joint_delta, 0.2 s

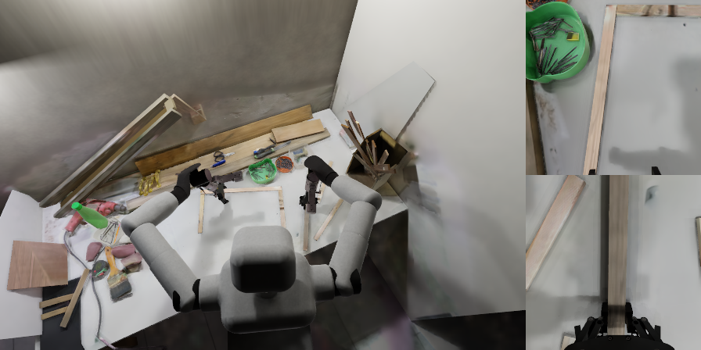R joints 87 32 -124 -59 0 -55 56, 424 -249 25, -27 6 -96, 20 98 0, 20. L joints -90 39 114 -76 -43 27 -44, 508 161 83, 13 -30 -94, -99 -12 -10, 69. Camera -118 2 1311, 51 -3 -86, -9 -100 -2

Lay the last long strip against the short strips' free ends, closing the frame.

R518520497467502511508488 L491525504480500503496501
